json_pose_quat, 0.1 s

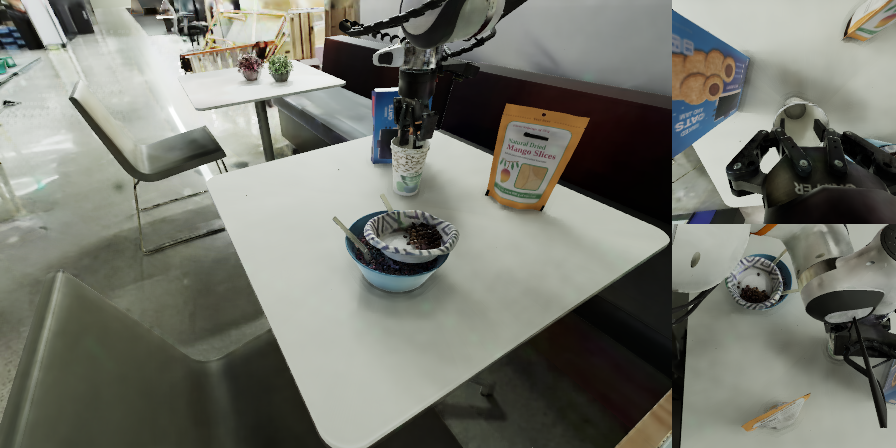R 659 -38 114, 0 -1 -100, -99 15 0, 54. Camera 121 441 422, 71 -37 -60, -48 -88 -4
{"arm": {"position": [0.659, -0.038, 0.114], "rotation": [0.002, 0.651, -0.759, 0.003], "gripper": 0.054}}

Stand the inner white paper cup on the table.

{"arm": {"position": [0.658, -0.037, 0.143], "rotation": [0.002, 0.651, -0.759, 0.002], "gripper": 0.055}}
